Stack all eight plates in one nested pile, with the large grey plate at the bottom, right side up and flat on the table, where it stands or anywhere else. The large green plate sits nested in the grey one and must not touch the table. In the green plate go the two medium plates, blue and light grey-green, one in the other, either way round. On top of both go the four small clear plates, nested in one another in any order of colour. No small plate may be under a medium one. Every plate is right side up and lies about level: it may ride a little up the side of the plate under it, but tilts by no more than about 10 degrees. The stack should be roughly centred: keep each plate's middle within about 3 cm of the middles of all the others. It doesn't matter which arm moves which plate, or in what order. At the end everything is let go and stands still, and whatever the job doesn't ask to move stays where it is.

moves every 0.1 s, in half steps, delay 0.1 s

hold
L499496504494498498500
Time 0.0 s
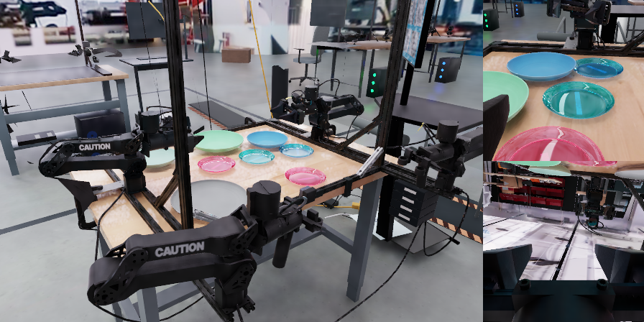C524 R539613622408505460540510409080 L462611554576506564564500424080

L500496510485496497500
L500496517479492495500
L499496522473490493500
L501496526466488493500
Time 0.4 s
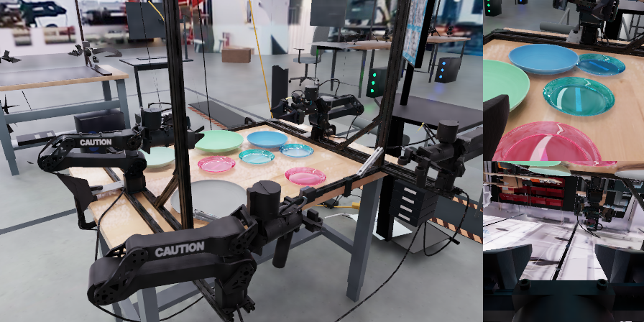C524 R539613622408505460540510409080 L462611556574511566567491426080

L504498532460484491500
L506500539457480489500
L506502546452476485500
L507506552450472484500
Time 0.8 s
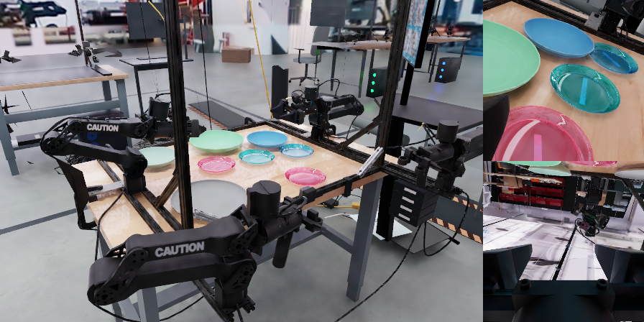C524 R539613622408505460540510409080 L463611563567526570574467441080

L508512557450470481500
L506518563446466479500
L504524570445462478500
L503530571447460477500
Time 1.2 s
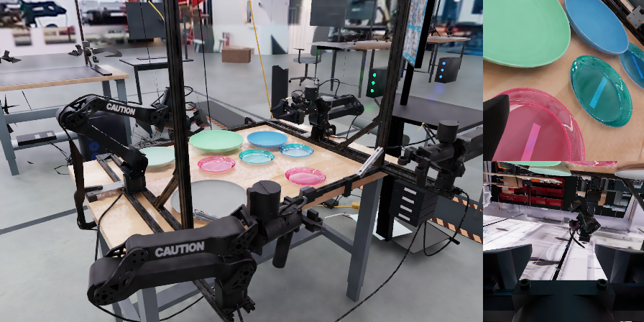C524 R539613622408505460540510409080 L464615575555545570578442476080

L498534575450458477500
L494540574450456477500
L492544573453456476500
L488546568457458477500
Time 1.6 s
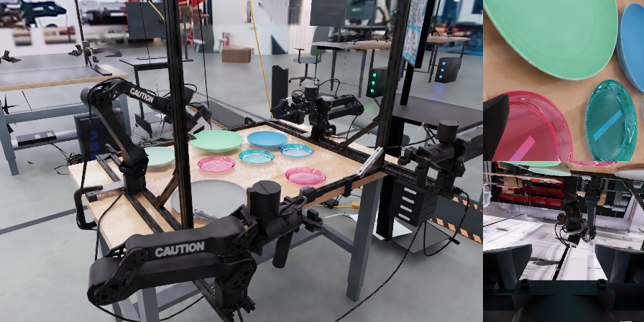C524 R539613622408505460540510409080 L463623589543562566568430521080

L486548561461460479500
L484546557465462480500
L484542550472468485500
L485536538478474487500
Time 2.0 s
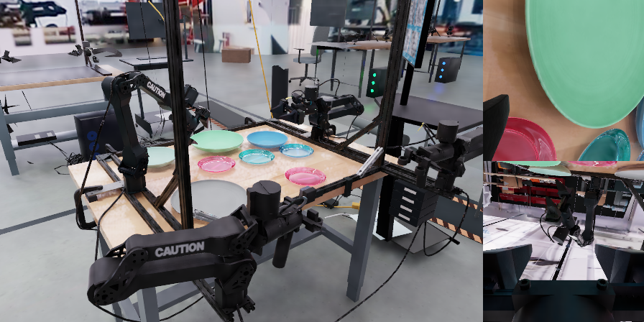C524 R539613622408505460540510409080 L460632601534573559547432556080

L487526528484480491500
L492516514490488493500
L498504506497496498500
hold
